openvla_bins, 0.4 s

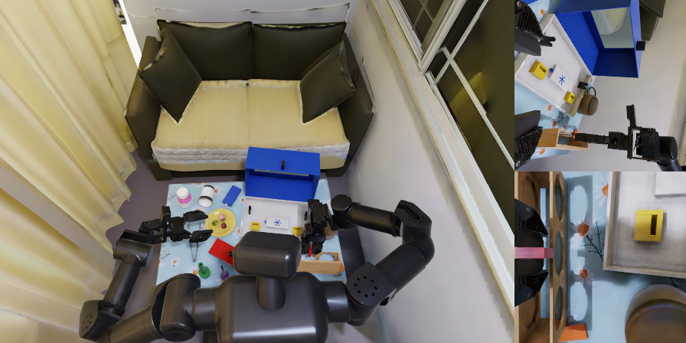R 224 340 1320, -2 72 69, 100 4 -2, 12. L -193 213 1264, 90 -8 42, 36 67 -65, 65. Camera 1392, 1 -55 -84

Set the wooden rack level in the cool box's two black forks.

128 128 128 128 128 128 0 63 140 100 145 102 108 203
